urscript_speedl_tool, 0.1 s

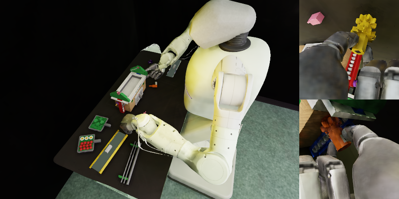R -41 766 890, -89 7 -45, -9 -100 2, 19, tips -30 -83 197, -27 -107 197, -15 -76 100, 4 -80 92, 22 -87 79. L -102 796 497, 4 94 34, -98 -2 18, 15, tips -30 92 191, -31 116 191, -12 79 98, 5 80 91, 24 86 80. Camera 863, 0 76 65, 100 0 0

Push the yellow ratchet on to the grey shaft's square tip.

speedl(in_tool([0.000, 0.000, 0.000, 0.00, 0.00, 0.00]), a=5) # right
rq_move(243) # right
set_thumb([0.000, 0.000, 0.000]) # right
set_index([0.000, 0.000, 0.000]) # right
set_middle([0.000, 0.000, 0.000]) # right
set_ring([0.000, 0.000, 0.000]) # right
set_little([0.000, 0.000, 0.000]) # right
speedl(in_tool([-0.007, -0.034, -0.061, 0.27, -0.31, -0.48]), a=5) # left
rq_move(255) # left
set_thumb([0.000, 0.000, 0.000]) # left
set_index([0.000, 0.000, 0.000]) # left
set_middle([0.000, 0.000, 0.000]) # left
set_ring([0.000, 0.000, 0.000]) # left
set_little([0.000, 0.000, 0.000]) # left
